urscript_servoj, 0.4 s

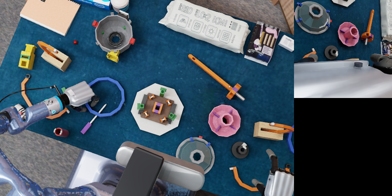R joints 1 -55 2 -107 -92 89 3, 308 -385 234, 39 51 -76, 89 2 46, 99, tips -22 47 137, -29 165 135, -29 84 76, -47 87 73, -63 88 64. L joints -26 -74 -3 -81 107 44 -12, 310 261 23, -38 -41 -83, 82 -57 -10, 21, tips 32 87 132, 37 128 130, 36 85 76, 53 87 71, 71 91 66. Camera 214 -22 1363, 16 6 -99, 35 -94 0
servoj([0.0189, -0.9609, 0.0286, -1.8645, -1.6068, 1.5600, 0.0502]) # right
rq_move(0) # right
set_thumb([-0.022, 0.047, 0.137]) # right
set_index([-0.029, 0.165, 0.135]) # right
set_middle([-0.029, 0.084, 0.076]) # right
set_ring([-0.047, 0.087, 0.073]) # right
set_little([-0.063, 0.088, 0.064]) # right
servoj([-0.4623, -1.2874, -0.0442, -1.4156, 1.8748, 0.7684, -0.2152]) # left
rq_move(200) # left
set_thumb([0.032, 0.087, 0.132]) # left
set_index([0.037, 0.128, 0.130]) # left
set_middle([0.036, 0.085, 0.076]) # left
set_ring([0.053, 0.087, 0.071]) # left
set_little([0.071, 0.091, 0.066]) # left

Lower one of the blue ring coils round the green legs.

servoj([-0.4629, -1.2881, -0.0457, -1.4160, 1.8721, 0.7656, -0.2128]) # left
rq_move(255) # left
set_thumb([0.031, 0.091, 0.130]) # left
set_index([0.036, 0.121, 0.128]) # left
